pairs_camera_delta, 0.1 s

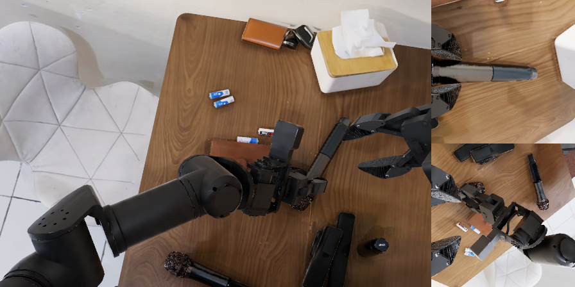R 242 15 807, -59 20 78, -54 -82 -20, 53. L 218 76 1040, 58 -4 81, 78 33 -54, 38. Camera 1041, 0 -31 -95

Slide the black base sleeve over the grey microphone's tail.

R: position x=+0 y=+0 z=+0 rotation rx=+0.0 ry=+0.0 rz=-0.1 grip=+1 | L: position x=-3 y=+0 z=+2 rotation rx=+0.1 ry=-0.4 rz=+0.1 grip=-38
